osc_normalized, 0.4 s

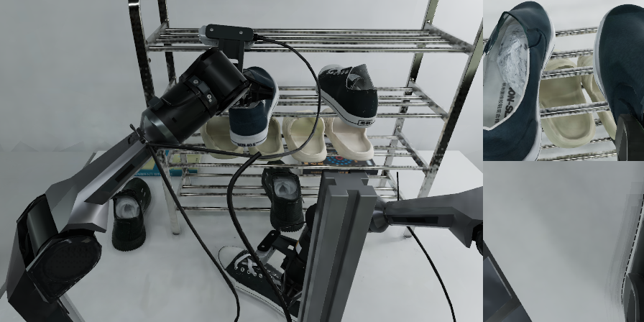R 163 -23 66, -8 24 -97, 86 -47 -19, 3. L 344 86 445, 91 -6 -41, -10 -99 -8, 5. Camera -242 69 678, 83 0 -56, 1 -100 0

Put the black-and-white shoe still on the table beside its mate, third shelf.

[0.001, 0.000, 0.001, 0.000, 0.000, 0.000, 1.00, 0.422, 0.021, -0.063, 0.042, 0.017, 0.106, 1.00]
